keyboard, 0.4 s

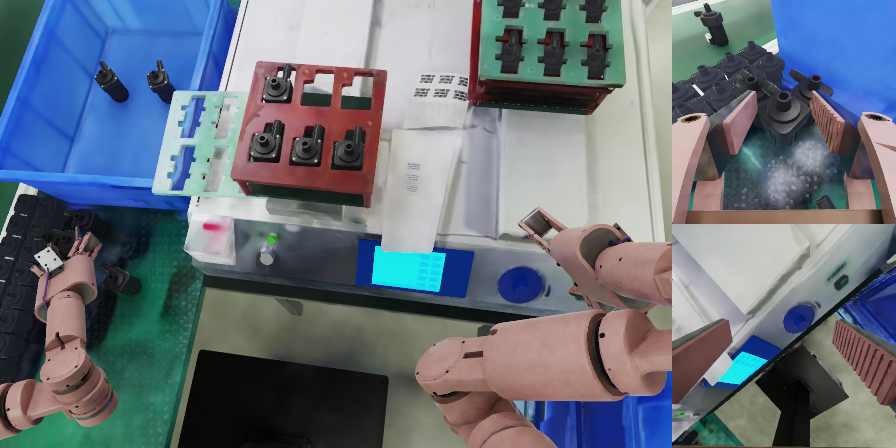R 239 620 157, 5 96 29, 62 19 -76, 81. L -544 784 251, -47 54 69, 83 0 56, 49. Camera 875, -7 94 33, 100 7 0

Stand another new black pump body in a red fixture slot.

L> d10 r93 k1 e3 x43
